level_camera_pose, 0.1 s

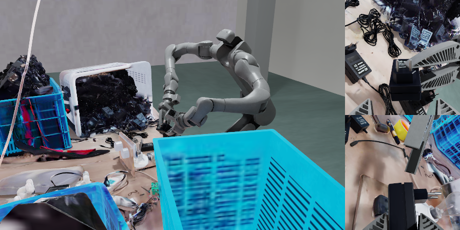R -50 693 1718, -12 47 -87, -67 -68 -28, 34. L -8 666 1624, -34 49 80, 46 -65 60, 72. Camera 843, 0 34 94, 100 0 0
R487673679488547413433432472034 L498667656466549580546435560072

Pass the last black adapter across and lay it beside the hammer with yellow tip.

R489673679490546412435430471000 L498666657466548581547434559076
